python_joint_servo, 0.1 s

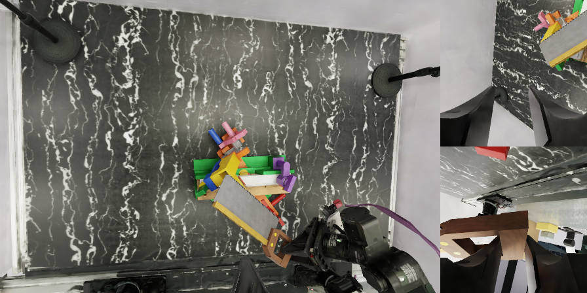R joints 21 78 57 -66 -35 70, 157 -111 144, -17 54 -82, -76 -60 -24, 25. L joints -53 89 125 -76 -17 48, 262 78 404, 66 -42 -62, -72 -12 -68, 39. Camera 458 179 723, -6 -18 -98, 2 -98 18
right.servo_j([0.359, 1.368, 0.993, -1.152, -0.610, 1.214])
right.gripper.move(0.025)
left.servo_j([-0.924, 1.554, 2.181, -1.333, -0.288, 0.834])
left.gripper.move(0.039)

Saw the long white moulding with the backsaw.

right.servo_j([0.378, 1.299, 0.915, -0.994, -0.814, 1.143])
right.gripper.move(0.000)
left.servo_j([-1.048, 1.499, 2.071, -1.321, -0.353, 0.968])
left.gripper.move(0.040)
